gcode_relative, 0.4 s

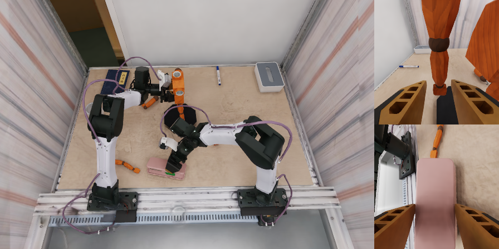R 141 72 57, -33 61 -72, 84 -16 -52, 68. L 467 28 144, 6 -99 -14, -100 -6 -1, 43. Camera -171 4 939, 50 -1 -87, -2 -100 0

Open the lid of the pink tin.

T1 G91 G1 X6.1 Y-0.8 Z1.9 A1.6 B8.6 C-0.3 S64.5
T2 G91 G1 X-0.3 Y0.0 Z-0.2 A0.0 B0.0 C0.0 S42.2
